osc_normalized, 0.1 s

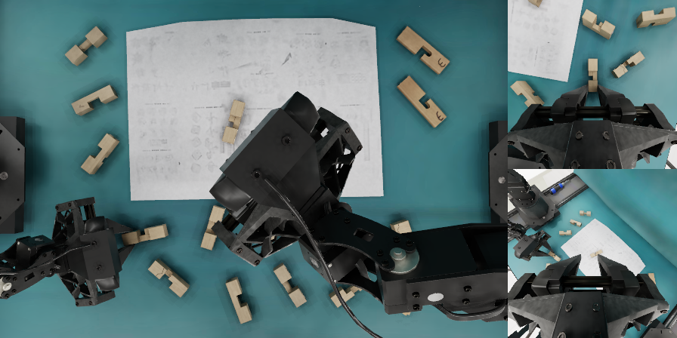R 26 14 255, 47 54 -70, 75 -67 -1, 36. L -103 212 18, 11 -49 -86, -97 -23 1, 18. Camera -4 6 698, 2 0 -100, 1 -100 0

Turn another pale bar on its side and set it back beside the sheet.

[0.000, 0.000, 0.000, 0.000, 0.000, 0.000, -0.10, -0.005, -0.014, 0.008, -0.012, 0.001, 0.003, 1.00]
